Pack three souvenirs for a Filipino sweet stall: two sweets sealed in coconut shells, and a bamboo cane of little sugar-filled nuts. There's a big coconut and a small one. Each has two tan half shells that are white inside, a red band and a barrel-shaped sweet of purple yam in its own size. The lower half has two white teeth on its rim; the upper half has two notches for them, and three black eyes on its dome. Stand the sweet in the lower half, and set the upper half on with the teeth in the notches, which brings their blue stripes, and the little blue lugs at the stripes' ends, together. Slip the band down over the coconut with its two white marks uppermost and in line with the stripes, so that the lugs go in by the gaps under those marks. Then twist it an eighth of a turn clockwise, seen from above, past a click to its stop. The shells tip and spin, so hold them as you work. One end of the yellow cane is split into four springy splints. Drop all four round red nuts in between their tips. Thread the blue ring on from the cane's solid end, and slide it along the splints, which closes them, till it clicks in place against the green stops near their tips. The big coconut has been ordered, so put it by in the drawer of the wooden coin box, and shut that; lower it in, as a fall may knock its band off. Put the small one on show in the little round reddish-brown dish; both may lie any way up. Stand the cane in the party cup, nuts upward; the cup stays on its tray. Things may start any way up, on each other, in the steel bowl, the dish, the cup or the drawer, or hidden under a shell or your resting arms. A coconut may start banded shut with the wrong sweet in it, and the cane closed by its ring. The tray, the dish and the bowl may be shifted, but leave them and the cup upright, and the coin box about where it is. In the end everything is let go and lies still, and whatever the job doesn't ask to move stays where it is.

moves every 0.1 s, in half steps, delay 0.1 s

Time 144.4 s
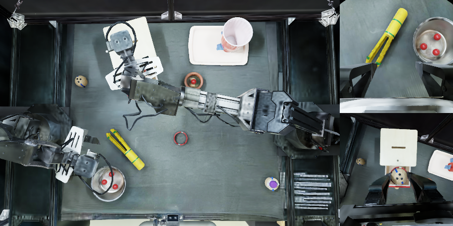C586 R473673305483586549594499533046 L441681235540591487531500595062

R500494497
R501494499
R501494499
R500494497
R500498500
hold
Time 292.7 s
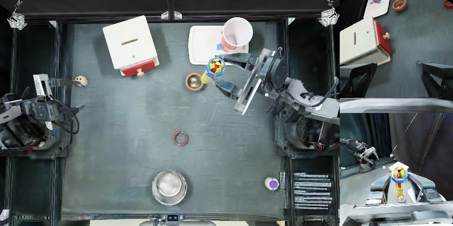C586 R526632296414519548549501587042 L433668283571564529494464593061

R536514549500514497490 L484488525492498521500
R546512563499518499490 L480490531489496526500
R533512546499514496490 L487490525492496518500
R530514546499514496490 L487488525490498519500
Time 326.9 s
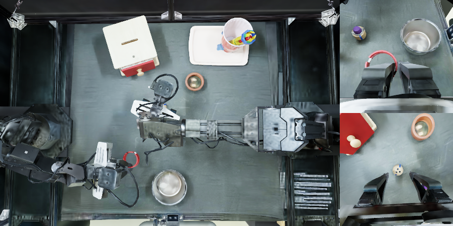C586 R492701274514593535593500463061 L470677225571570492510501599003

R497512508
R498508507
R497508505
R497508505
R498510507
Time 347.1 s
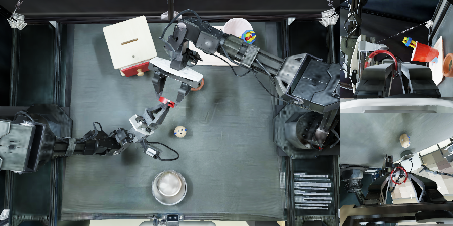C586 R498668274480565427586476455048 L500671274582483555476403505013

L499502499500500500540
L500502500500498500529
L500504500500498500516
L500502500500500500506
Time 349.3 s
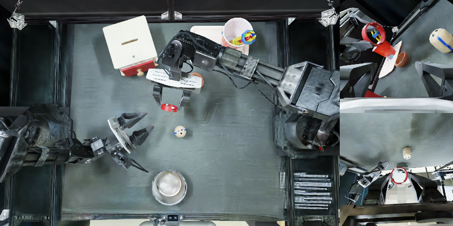C586 R500674270487581443599505485048 L483686261590511541480426564061

R511506482530470519490 L495538486460514503500
R510508481531470520490 L502538490461514505500
R510508481530468522490 L506538489461512505500
R511506482529468520490 L513538488461512505500
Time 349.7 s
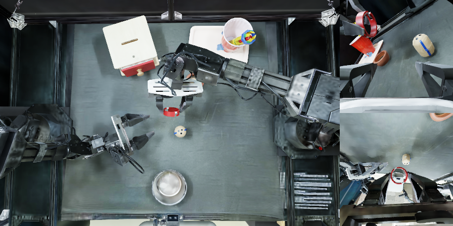C586 R501677268487588455598518507048 L484691258593521530486446583061

R509506484529470520490 L519540488461512505500
R509506484529470520490 L529542490461512505500
R509508484530470522490 L536542489461514505500
R509508484530470522490 L540540488462514502500
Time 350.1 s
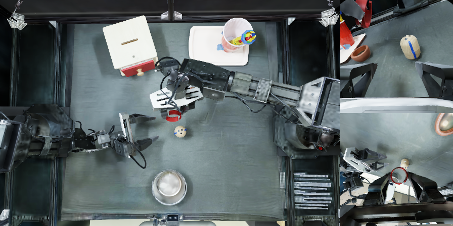C586 R502679265483593467592526529048 L489697255595527516492470595061

R508508485530470522490 L540540488462514502500
R509508484530468522490 L542538487462514502500
R509510486530468519490 L542540490463514504500
R508510482529468520490 L524526494479510503500
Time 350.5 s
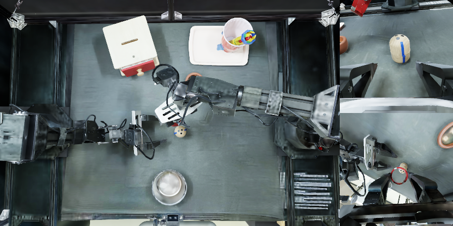C586 R503682263477595480581530551048 L497703253596529501499497600061

R509510484529470520490 L509516498494506503500
R508512485530470522490 L501508499
R508510485530468522490 L500506500
R508510485530468522490 L497506503
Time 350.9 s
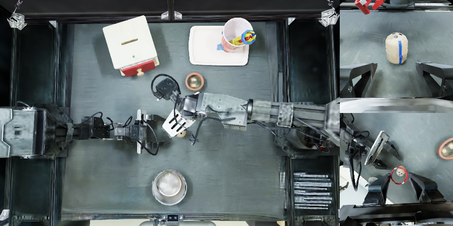C586 R505684261468594491565529570048 L499704253595530498502501600061

R508512485530468522490 L497506503
R505510485530468522490 L499504501
R507512483530468522490 L497504503
R508512485529468520490 L498502504
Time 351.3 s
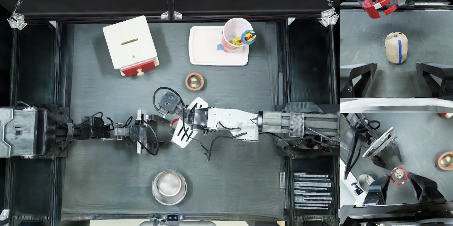C586 R505687259458591500547522586048 L499705253595530498502501600061

R508512485529468520490
R505512485529470520490
R508512485526472517490
R506508486520478514490
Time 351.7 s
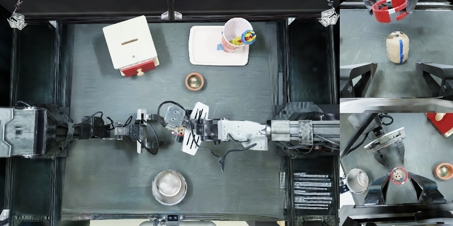C586 R506689257447585506528511595048 L499705253595530498502501600061

R506508486519478512490
R506510486520476514490
R506508486519478515490
R505506490511486509490
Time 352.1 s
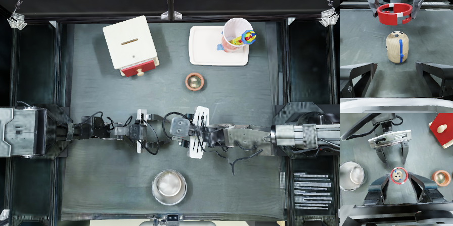C586 R506690255440580508515502599048 L498705253595530498502500600061

R505504493505494503490
R504502496
R504502496
R506504495
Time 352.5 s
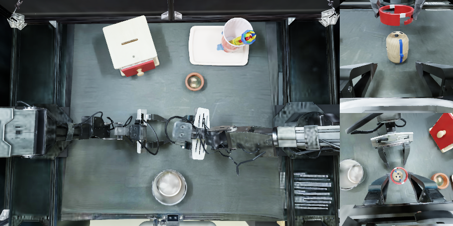C586 R506690255439578509513500599048 L498705253595530498502500600061

R506504497
R502502496
hold
hold
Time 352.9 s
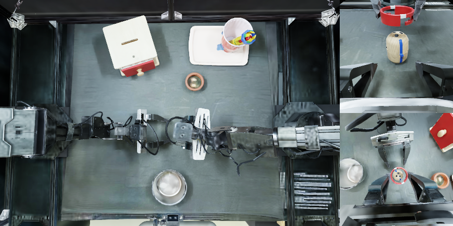C586 R507690255439579508513499599048 L498705253595530498502500600061

hold
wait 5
L512512495
L523522493
L537522494
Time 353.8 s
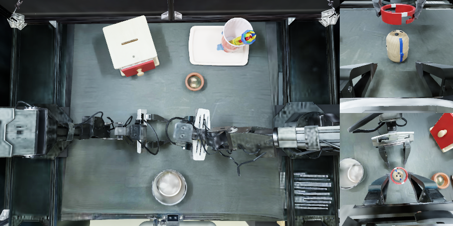C586 R507690254439579508513500599048 L499707253595531498502500600061

L540512494
L536506492
L526504493
L523502496
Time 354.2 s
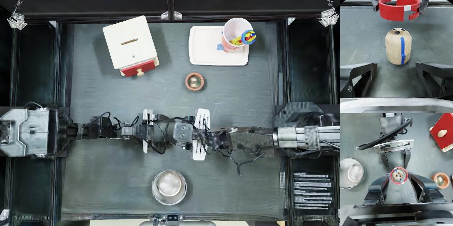C586 R507690254439579508513500599048 L504709253595531499501500600061

L523502493
L524502494
L524502494
L524502494
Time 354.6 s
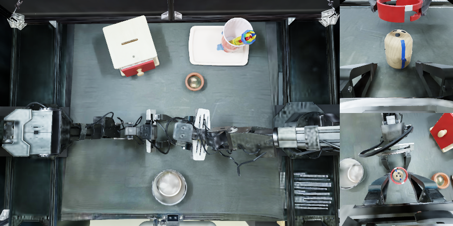C586 R507690254439579508513500599048 L507709253595531499501500600061

L523500496
L516500494
L510500493
L509500495
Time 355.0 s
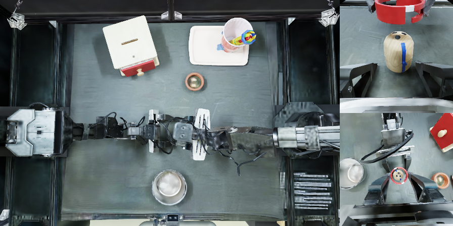C586 R507690254439579508513500599048 L508710253595531499501500600061

L509496495
L510496493
L506498495
L503498495
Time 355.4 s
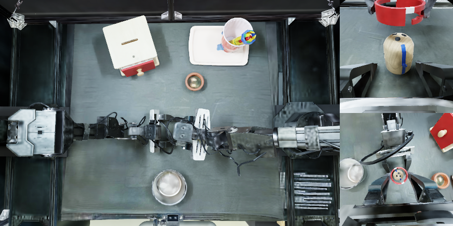C586 R507690254439579508513500599048 L509709253595530499501500600061

L500500494
L501500499
L500500500
L501500501500500500460
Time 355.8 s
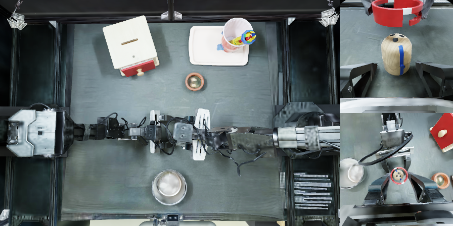C586 R507690254439579508513500599048 L510709252595530498502500600061

L500502500500500500460
L500498500500500500460
L500498500499500499460
L499500501499500501460
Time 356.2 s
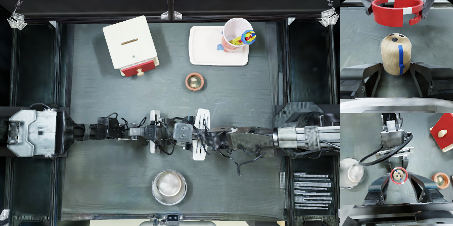C586 R507690254439579508513500599048 L510709252595530498502500600040

L499500501500500500460
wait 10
R501512501 L499500501499500501514
R497518500 L499500501499500501505
R499524501
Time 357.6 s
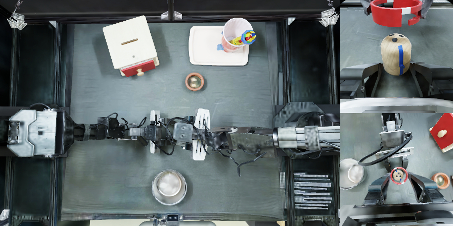C586 R506691254438578508513500599048 L510710252595530498503500600047

R500524500
R500528500
R503536500
R503536500
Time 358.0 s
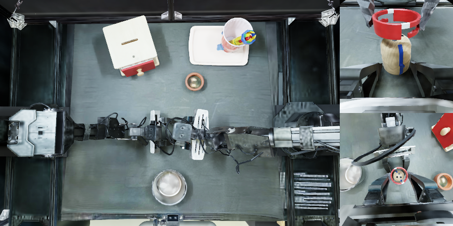C586 R506695254438578508513500599048 L510710252595531498502500600045

R503534503
R503528500
R503520500
R504520502
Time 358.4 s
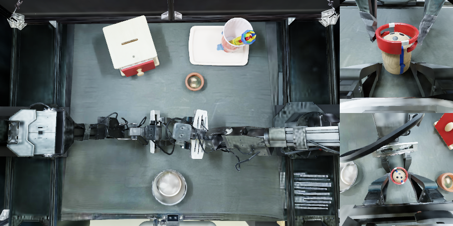C586 R506699254438578508513500599048 L509710252595531498502501600045

R503520500
R503524500
R504524502
R504518502
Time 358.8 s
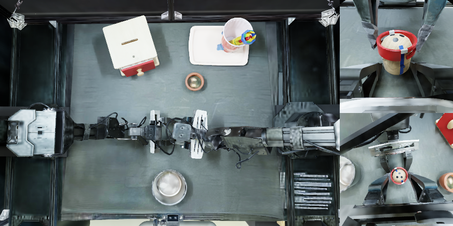C586 R506701254438578508513500599048 L510710252595531498502500600045

R504512502
R504510502
R504510502
R504510502
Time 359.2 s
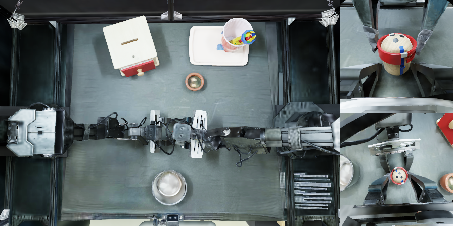C586 R506702254438578508513500599048 L510709252595531498502501600045

R504508502
R503508500
hold
hold
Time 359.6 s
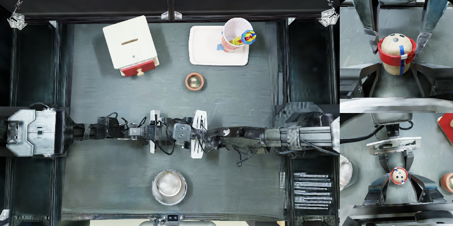C586 R506703254438578508513499599048 L510709252595531498502501600045

hold
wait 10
R500498500499502501515 L501500499500500500517
R500498500500502500515 L501500499501500499517
R500498500500500500513 L501502501500500500510
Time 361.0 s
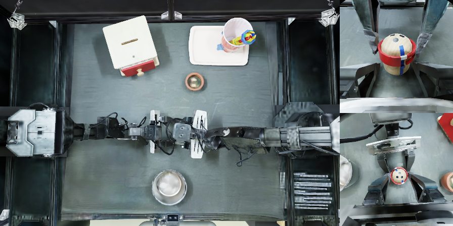C586 R506703254438578508513500599060 L510709252595531498502501600060

hold
hold
hold
hold
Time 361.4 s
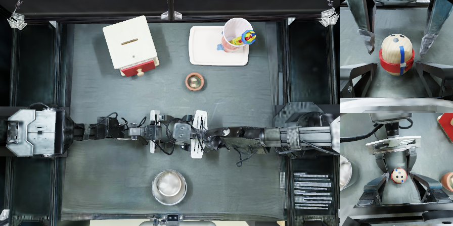C586 R506703254439578508513500599062 L510709252595531497503500600061

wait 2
R497494503 L500500500500498497500
R496490501 L500496500500500494500
R497492503500512497500 L499494499499500490500
R496490501497526494500 L496496498501500486500
R493490501496532493500 L494492500500500482500
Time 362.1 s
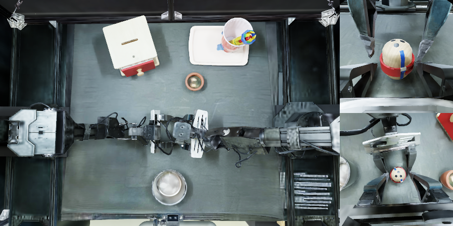C586 R507703256442580513521500598062 L510707252597524498502501600061

R492490494496532493500 L494492500500500479500
R493498495497524494500 L494496500500500482500
R495498494497526494500 L494500500500500492500
R495500494496532490500 L496502498
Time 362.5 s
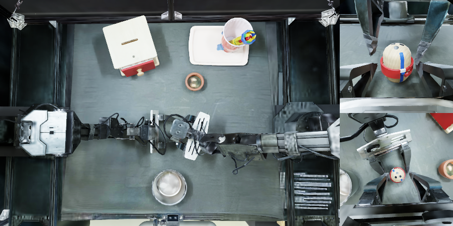C586 R508702256448583521538500592062 L510705252599514498502501600061

R495498494497524494500 L497504500
R492496491499510499500
R492496494 L497504500
R492496494 L497504500
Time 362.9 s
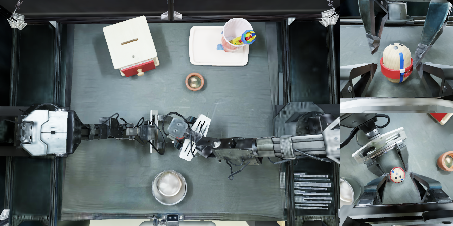C586 R508702256453585526548500588062 L510705252599513497503500600062

R493498493 L497506500
R492496494 L497506500
R495498494
R496498496
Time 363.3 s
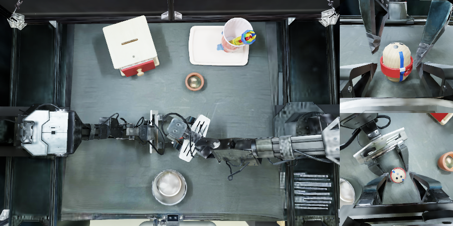C586 R507702255453585525548500588062 L510705252599513497503500600062

R496500496
R497498497
hold
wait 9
R501500499500500500460 L503498500499500499460
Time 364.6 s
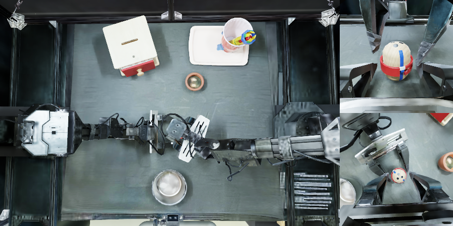C586 R507702255453585525547500588062 L509706252599514497503500600062

R503500497500500500460 L503500497499500499460
R506502500501502499460 L504498499499500499460
R504500502501502499462 L506496500499498499460
R503500500500500500462 L506496500499498499460
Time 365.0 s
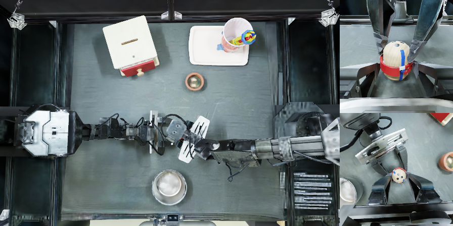C586 R507702254453585526548500588038 L509706252599513497503500600049

R503500503500500500462 L503498500
R501502501 L504502502
R503506503 L506506500
R503504503 L504506502
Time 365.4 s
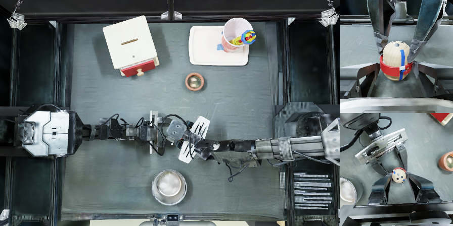C586 R507702254453584526548500588038 L510706252599513498502500600049

R503506503500496500490 L503506500
R501506501500490500490 L503506503
R503504500500486500490 L503506500
R503504500499480499490 L503504500
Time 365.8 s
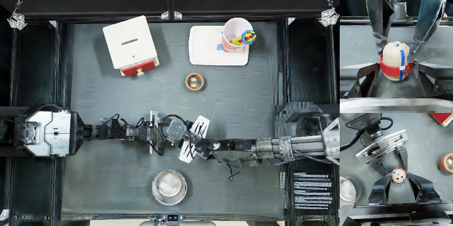C586 R507702254452584524543499590038 L510706252599512497502500600049

R503504500500474500490 L503506503
R501504501500466500490 L504504502
R504506502500460500490 L503506500
R501504501499458501490 L503506503
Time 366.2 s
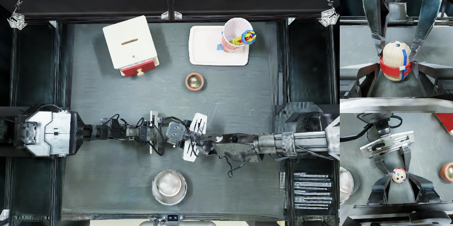C586 R506702254448585513523498597038 L510706252599512497502500600049

R501504501497460500490 L503506503
R504504504497478500490 L503506503
R504504504 L503506503
R504504504 L504504502
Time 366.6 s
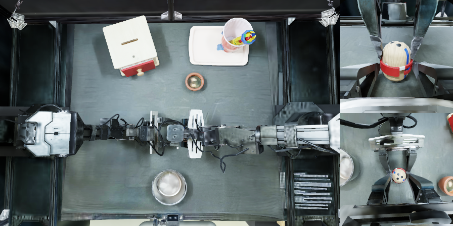C586 R506702254447585503504499600038 L510706252599512497502500600049

R504506504 L503506503
R504504504 L503506503
R503504503 L504506502
R504504504 L503506503
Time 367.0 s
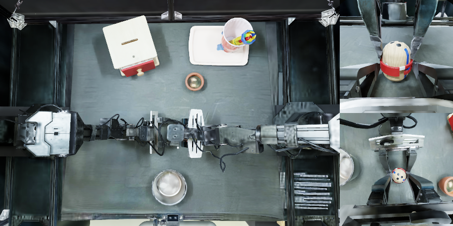C586 R506702254447584503504499600038 L510706252599512498502500600049

R504506504 L503506503
R504504504 L504506502
R504504502 L503506503
R503502503 L501506501
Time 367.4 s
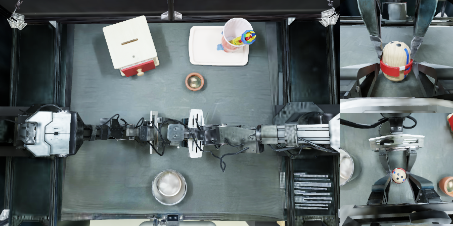C586 R506702254446584503504500600038 L510706252599512498502501600049

R503504500 L504504502
R503504500 L501506501
R503504500 L501506501
R501504501 L503506500
R501504501 L501504501
L501506501
L504504502
L503506503
L501506501
L503506503
L501506501
L501506501
R500500500500490500490 L503502500501508501490
R501498501500480500490 L503500503501514501490
R500500500500474500490 L501500501501520501490
R501500501500474500490 L501500501501520501490
R501500501499474499490 L501500501499520501490
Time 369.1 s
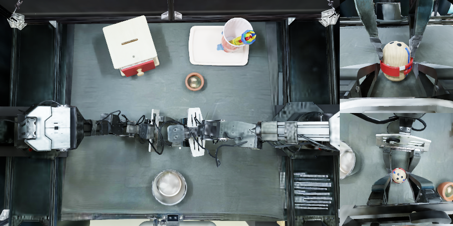C586 R506702253446584495489499599038 L510706252598512488512499599049

R500498500499474499490 L500500500499520501490
R499500501499482499490 L500500500500514500490
R499500496500490500490 L497502494501510501490
R497498494 L499500493
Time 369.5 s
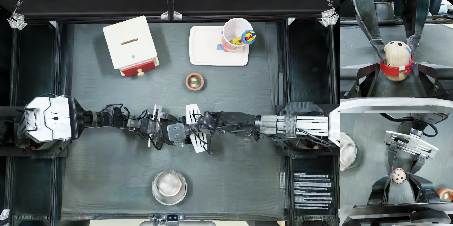C586 R506702255447584489480501598038 L510706253597513481519501598049

R497498494503494500490 L499500493
R497498494503494500490 L498502491
R499498496503494500490 L498502491
R499498493503494500490 L499500493
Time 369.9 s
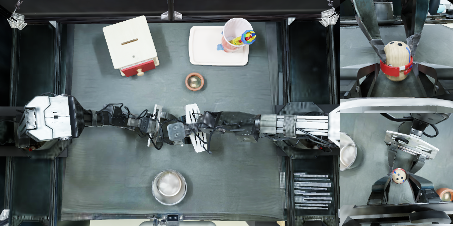C586 R506702255448584489480501598038 L510706253597513480520501598049

R499500496 L497502494
R499498496 L497502494
L497500494
L499502496
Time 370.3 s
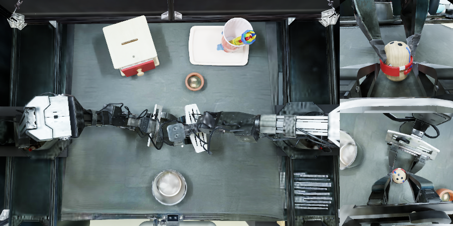C586 R506702254448585489478500598038 L510706253597513480520501598049

R497498497 L499500496
hold
R499500496 L499500496
hold
hold
L499500496
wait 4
R499500499500502500490 L499500499500500500514
R499498499500506500490 L499500499500500500514
L499502499500500500511
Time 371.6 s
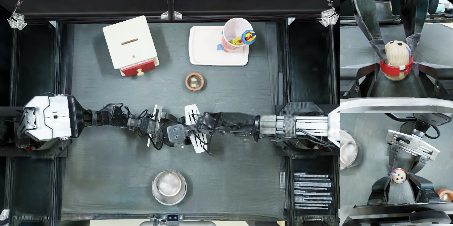C586 R506702254448585489478499597038 L509707251596514478522501597060

L504496510
L476492518
R501500504 L448490525
R501492504 L432484529501496501500
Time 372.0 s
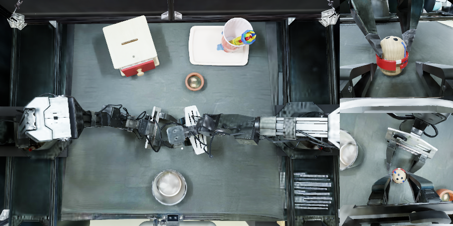C586 R506702253448585490478499598038 L505708251596515477523502597061

R501482504 L432472529505494503500
R508464515500504500490 L435466523512492516500
R510442526500508503490 L435464515517490528500
R515438553501518504490 L441464512517490531500
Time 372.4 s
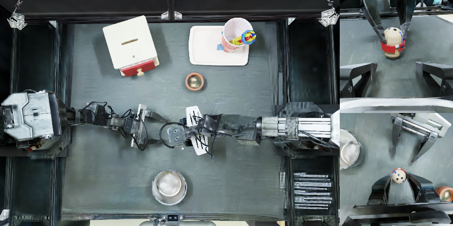C586 R509699253450586489480501598038 L493704254595526481520498598061

R523444576501524504490 L447470507515492529500
R532452590501528504490 L450474507514492528500
R526468568501520504490 L467482508510492518500
R527472567503520503490 L463480506508492517500
